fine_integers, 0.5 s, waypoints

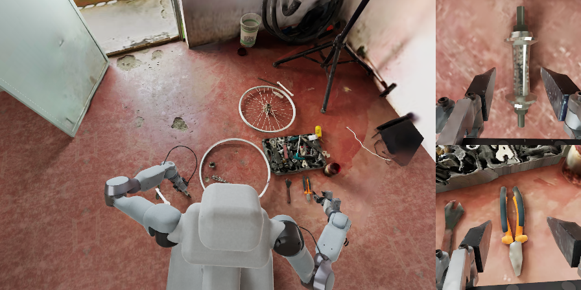R 292 -618 153, 68 0 -73, 0 -100 0, 58. L 275 287 54, -18 -21 -96, -74 67 0, 45. Camera -21 31 1557, 40 2 -92, 6 -100 0
29241,-61818,15323,29197,3,11501,5804,27533,28662,5432,11669,-26351,1701,4500

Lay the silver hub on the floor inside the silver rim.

29253,-61821,15333,29176,24,11517,5807,27403,28877,2162,11705,-26337,1637,4370
